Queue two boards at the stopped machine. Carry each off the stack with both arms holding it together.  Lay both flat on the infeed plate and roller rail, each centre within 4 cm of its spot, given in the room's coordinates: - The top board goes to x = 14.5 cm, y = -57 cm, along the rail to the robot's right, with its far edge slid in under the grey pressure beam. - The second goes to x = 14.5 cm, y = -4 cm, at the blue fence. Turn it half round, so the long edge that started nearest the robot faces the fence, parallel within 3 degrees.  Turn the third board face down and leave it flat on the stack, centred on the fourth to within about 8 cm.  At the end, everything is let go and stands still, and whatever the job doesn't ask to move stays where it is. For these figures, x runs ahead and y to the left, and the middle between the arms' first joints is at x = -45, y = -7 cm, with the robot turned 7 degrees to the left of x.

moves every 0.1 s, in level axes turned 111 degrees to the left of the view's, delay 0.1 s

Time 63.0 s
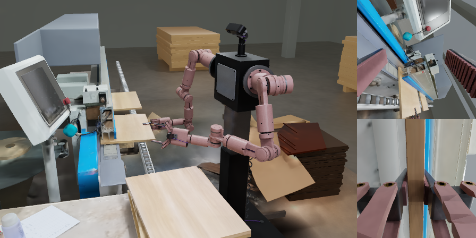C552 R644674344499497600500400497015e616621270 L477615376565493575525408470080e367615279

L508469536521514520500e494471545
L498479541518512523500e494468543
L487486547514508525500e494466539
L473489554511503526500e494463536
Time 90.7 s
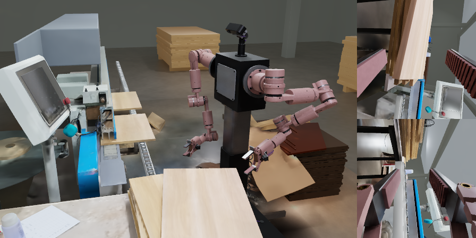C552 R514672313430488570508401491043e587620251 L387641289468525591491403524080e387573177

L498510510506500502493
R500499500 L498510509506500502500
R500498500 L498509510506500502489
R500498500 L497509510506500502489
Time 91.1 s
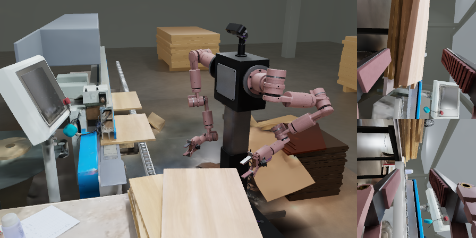C552 R514672314430488570508401491043e588621251 L386645292468517593494401516071e387582181

R500497500 L497509510505500502492
R500497500e540506496 L498509511505500502500
Re539506496 L499505507504500501500
R502498499e523503498 L498502508502500501491
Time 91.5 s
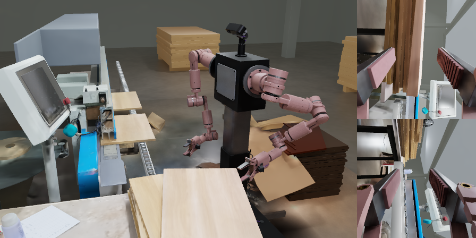C552 R513671314430488570508401491043e593622251 L385649296467509594496400508062e387590186

R500499500500499499500e516502498 L496502512502500501491
R500498500e514501498 L496501514503500501493
R501498500 L495501514503500501500
R500498500 L496501513503500501500
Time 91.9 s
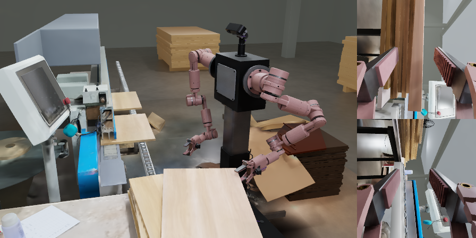C552 R513670313429488570508401491043e599622250 L384650301467505594498400505053e387595189

L496500513502500501491
R500498500 L496500513502500500491
R500498500 L495500514502500500494
R501498500 L495500514
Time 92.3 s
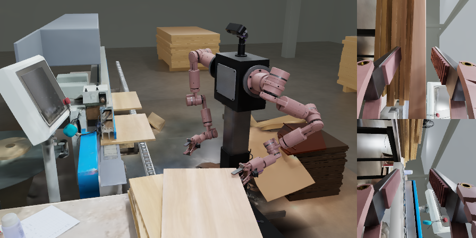C552 R513670313429488570508401491043e601622250 L382650306466502594499400502045e387598193

L496499513502500501500
L497499508502500501460
L499500502500500500460
L500500500500500500467
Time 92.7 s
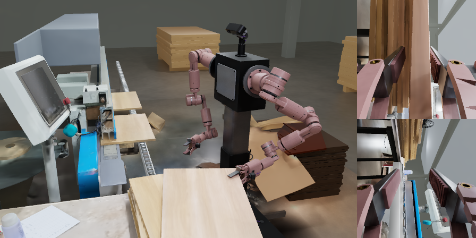C552 R513669313429488570508401491043e601622250 L380650311466500594500400500024e386601195

L501500499500500500486
L501500500500500500486
L500500500500500500485
R500499500 L498495498500502500490
R500498500 L496490496500504500490
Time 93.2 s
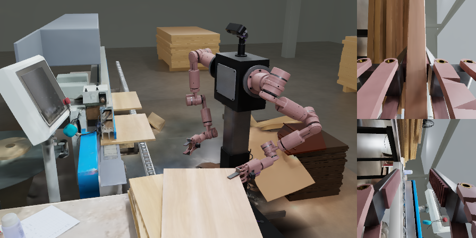C552 R513669314429488570508401491043e602622250 L380649311467500594500400500015e385600195

R500498500 L495488495500505499490
L496488497500504499490
R500498500 L494493495500506500490
R500498500e509500499 L491497493500509500490
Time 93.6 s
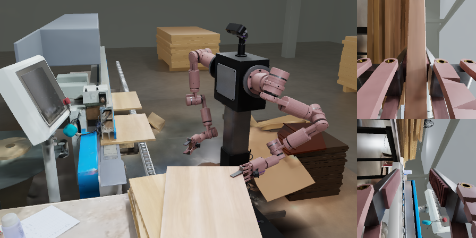C552 R513669313429488570508401491043e603622249 L378646308473502596499400501015e379595192

L491499494500508500490
R499499500499500500500 L491499495501508501490
R499498500e508500499 L490499495501510501490
L492499496500508501490
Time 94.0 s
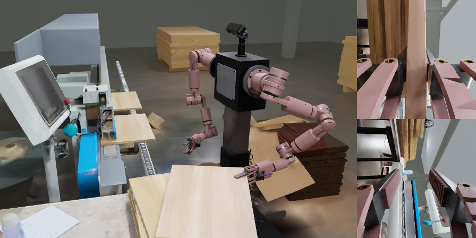C552 R513668314429489570508401492043e604623249 L374646305485501599499400501015e367591193

R500499500 L491498496500508501490
R500498500 L489498496500510500490
L491499497500508500490
R500499500 L491499498500508500490
